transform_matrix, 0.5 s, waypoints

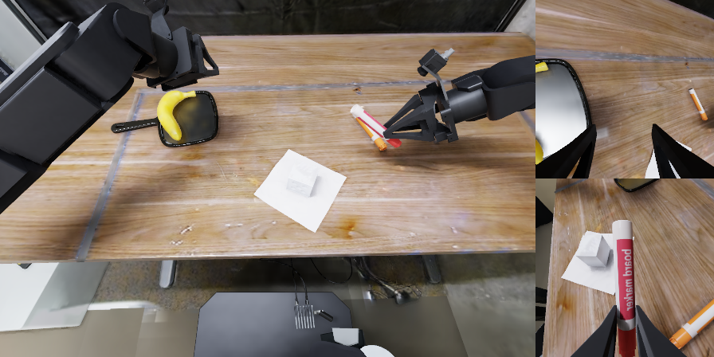R 524 -205 116, 3 78 -62, 94 -23 -24, 17. L 623 153 165, 55 -44 -71, -13 -89 44, 53. Base. Camera 218 27 463, 50 0 -87, 0 -100 0
right matrix: 0.332 0.943 0.033 0.524 0.577 -0.231 0.784 -0.205 0.746 -0.241 -0.620 0.116; gripper: 0.017
left matrix: 0.827 -0.131 0.547 0.623 0.147 -0.888 -0.436 0.153 0.543 0.441 -0.715 0.165; gripper: 0.053
base: 0.000 0.000 0.000

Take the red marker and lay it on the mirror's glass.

right matrix: 0.648 0.693 0.315 0.544 0.132 -0.510 0.850 -0.136 0.750 -0.510 -0.422 0.141; gripper: 0.000
left matrix: 0.770 -0.292 0.567 0.596 0.213 -0.720 -0.661 0.071 0.601 0.630 -0.492 0.196; gripper: 0.054
